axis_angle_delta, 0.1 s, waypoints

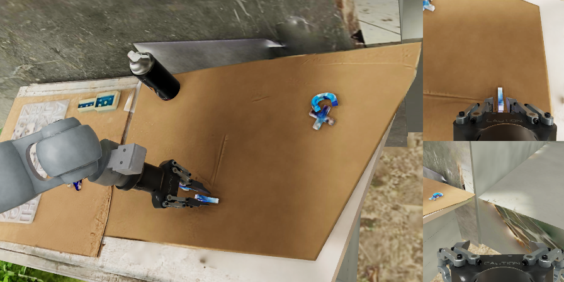R 296 -557 223, 70 41 -58, 51 -86 1, 101. L 323 180 24, 1 -36 -93, -100 -4 0, 23. Camera 175 -202 704, 33 47 -82, 18 -88 -44

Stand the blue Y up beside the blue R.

left position: -0.2 -0.5 0.3; rotation: -0.57 -0.73 -0.39 0.8; gripper: 0.0
